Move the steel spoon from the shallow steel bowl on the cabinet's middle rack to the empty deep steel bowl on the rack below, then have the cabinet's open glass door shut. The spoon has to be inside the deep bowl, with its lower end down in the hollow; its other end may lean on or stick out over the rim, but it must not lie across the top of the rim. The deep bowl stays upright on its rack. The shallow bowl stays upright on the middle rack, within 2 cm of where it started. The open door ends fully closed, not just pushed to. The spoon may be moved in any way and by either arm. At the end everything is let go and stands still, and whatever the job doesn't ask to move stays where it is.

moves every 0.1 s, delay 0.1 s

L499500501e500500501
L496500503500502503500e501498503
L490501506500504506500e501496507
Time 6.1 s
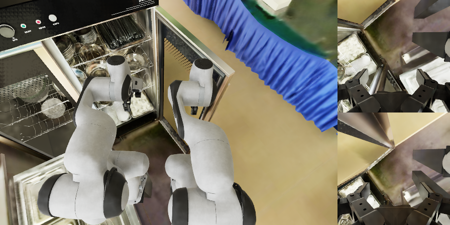C561 R536704373502600504495504400085e530630251 L451709380499600503497503400085e449627259

L483501511499507510500e502494513
L477502516499511514500e503491519
L473503522498514517500e504488527
L470503529497517520500e505485535
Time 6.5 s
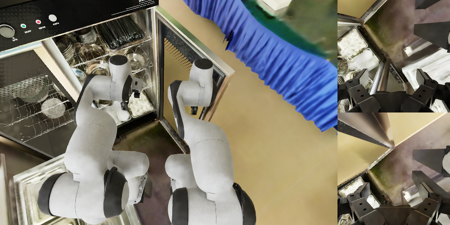C561 R536704373502600504495504400085e530630251 L447708381489599504491503400085e449627260

L467503535495519522500e506483542
L466502540494522524500e506482548
L466501546493524526500e506483552
L467501551492527527500e505484556
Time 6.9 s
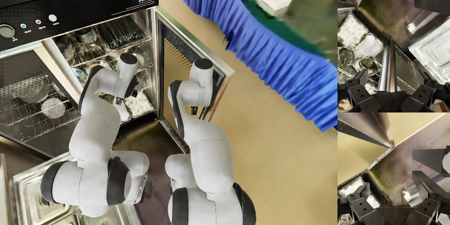C561 R536704373502600504495504400085e530630251 L439708388470595507475500403085e450624266

L471500556491529527500e505486558
L475501561489531528500e504488561
L481501566488533528500e503490563
L487503570487535528500e502493564
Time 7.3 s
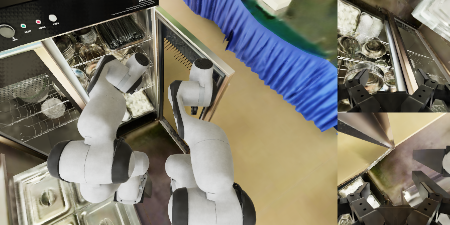C561 R536704373502600504495504400085e530630251 L429706405444581517448481417085e452620281

L494507573486537528500e501496565
L501510575485538527500e500499565
L508515575485538527500e499502565
L515519575484538526500e497505565
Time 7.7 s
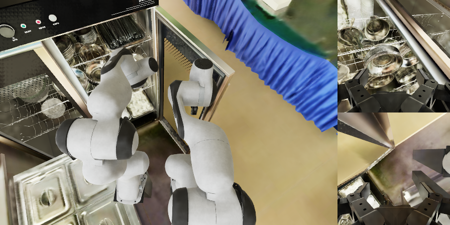C561 R536704373502600504495504400085e530630251 L428706424431564534431454444085e453619297

L522524574484538525500e496508564
L528528571484538524500e495511562
L533532567484537523500e495514560
L538536562484537522500e494516557
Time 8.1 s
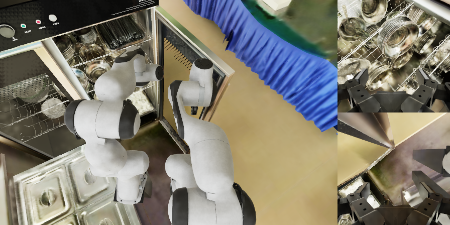C561 R536704373502600504495504400085e530630251 L435711444432550554432430479085e453620313

L541538557485536521500e493518555
L541540552486534520500e492519552
L539541546487532518500e492520548
L538541540488530517500e492521545
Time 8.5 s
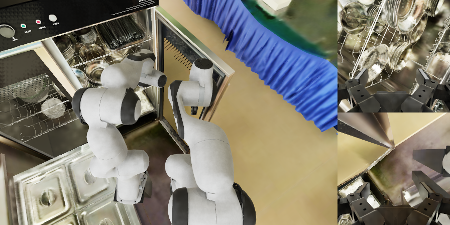C561 R536704373502600504495504400085e530630251 L446719457443544570446416509085e452624325

L537540535489528515500e492521541
L535538529490526514500e492520537
L532535525492523512500e492519533
L527531521493520510500e492518528
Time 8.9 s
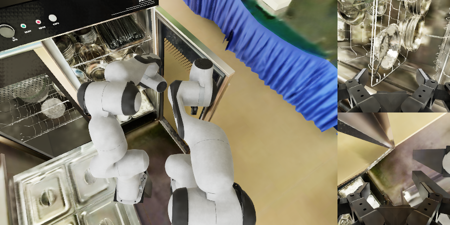C561 R536704373502600504495504400085e530630251 L459731466460543581469410532085e451629336

L522527517494517508500e493516524
L517522514495513507500e494513519
L511516511496509505500e495510515
L507511508497506503500e496508511
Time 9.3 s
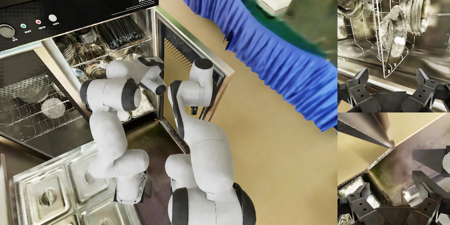C561 R536704373502600504495504400085e530630251 L466738469469543585482410539085e450632342

L505508506498504501500
L503506505498503501500
L502506505499503501500
L502506505499503501500
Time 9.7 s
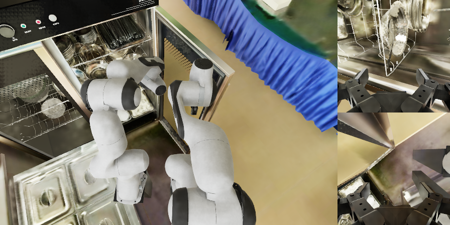C561 R536704373502600504494504400085e530630251 L467738470470543585484410541085e450633343

L501506505
L501506504
L501505503
L501503502
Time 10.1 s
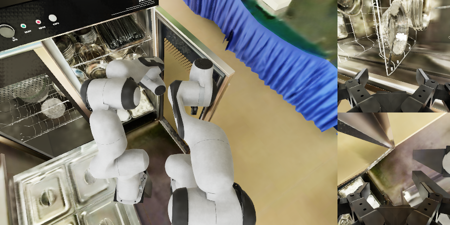C561 R536704373502600504494504400085e530630251 L467739471472544585486410541085e450634344

hold
hold
hold
hold
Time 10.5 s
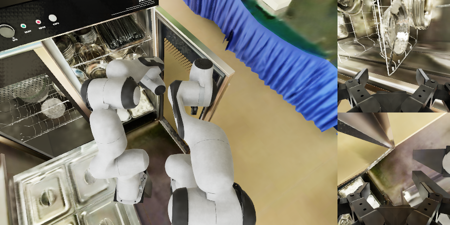C561 R536704373502600504494504400085e530630251 L467740471472544585486410542085e449634345

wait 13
L497505508508499501460
L494511517516498502460
L492519524522497501460
L494529527523497500462
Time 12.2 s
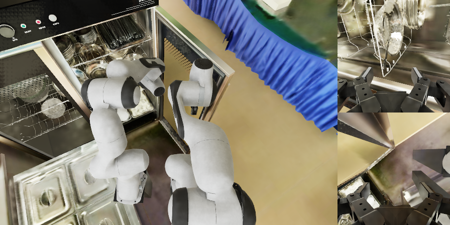C561 R536704373502600504494504400085e530630251 L466739474472535589488406533060e449636346

L496531528520497499478
L496527532517498499486
L494520536514498499500
L492514538512498499500
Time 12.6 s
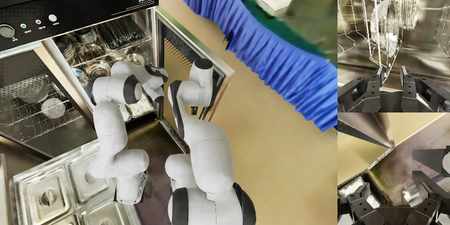C561 R536704373502600504494504400085e530630251 L464746480470518594489402515030e449644355

L494509530508498499500
L498507520506499499500
L501505512504499499470
L503504507504500499470
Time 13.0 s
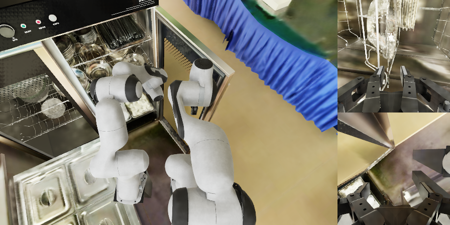C561 R536704373502600504494504400085e530630251 L461748487469513594489401510030e448649360

L503504505503499499471
L502504504503499499487
L502504504503499499500
L501504503
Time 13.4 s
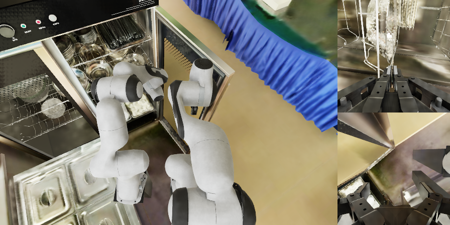C561 R536704373502600504494504400085e530630251 L462747488469511595488401508003e449650361

L500503503
L499501502
L498499501
L499498500
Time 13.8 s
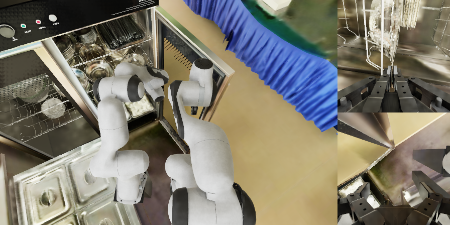C561 R536704373502600504494504400085e530630251 L462749489469510595488401506003e450652362

L499498499
L503485494
L506472489
L511460481
L515451472
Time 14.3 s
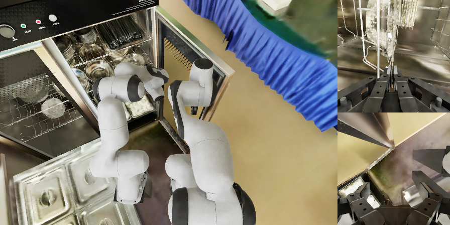C561 R536704373502600504494504400085e530630251 L462748490469509595488401505003e450652362

L519450460
L521452451496500501497
L514466457496500502497
L507479465496500502497
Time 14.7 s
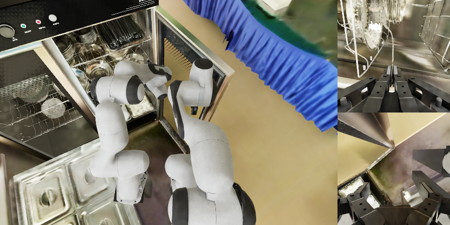C561 R536704373502600504494504400085e530630251 L469733485470507595485401503003e452643355

L499492475496499502497
L496499481495499502497
L496501485495499502497
L496500486496499501497
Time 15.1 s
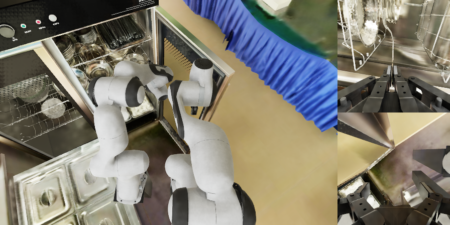C561 R536704373502600504494504400085e530630251 L470730480470507595486401503003e453638350

L496497488497499501497
L497495491
L499495495
L500497498
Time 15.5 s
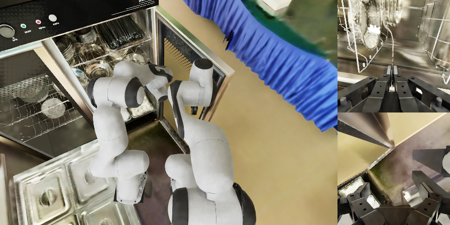C561 R536704373502600504494504400085e530630251 L469730477469510595487401506003e453637348

hold
L501502501
L501503502
L501503502
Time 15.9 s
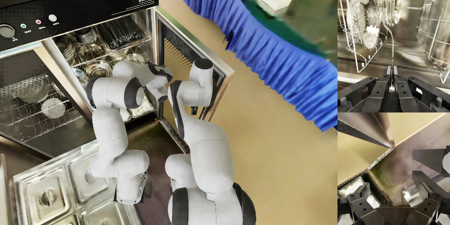C561 R536704373502600504494504400085e530630251 L469729477469510595487401506003e452636347

L501503502
L500503502
L500503502
L500502502
L500502502
L500502502
L500502502
L500502502
L500502503
L500501503
L500500503
L500499503
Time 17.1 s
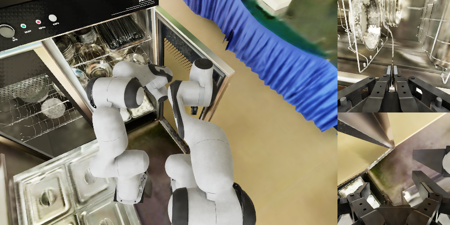C561 R536704373502600504494504400085e530630251 L469730476469510595487401507003e452636347

L500498503
L501499502
hold
hold
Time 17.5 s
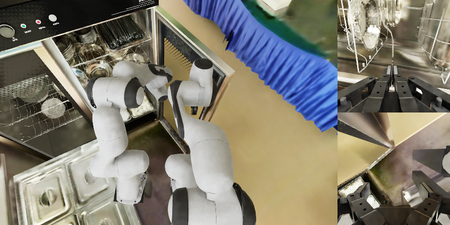C561 R536704373502600504494504400085e530630251 L469730477469510595487401506003e452636347

hold
hold
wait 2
R505499487500500500460 L505499486499498499497
R509498473500500501460 L509499472497497498497
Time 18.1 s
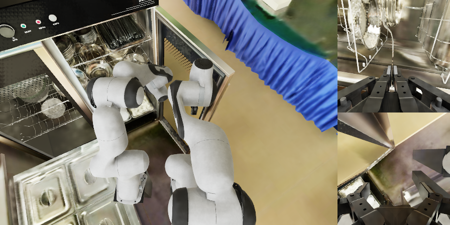C561 R536704373502600504494504400085e530630250 L469730477469510594487401506003e453636347

R513498460500500501460 L514498458496496497497
R522497453502500502460 L513498448496495498497
R530496452503500502460 L510495442496495498497
R533496455504499503460 L506492444497496499497
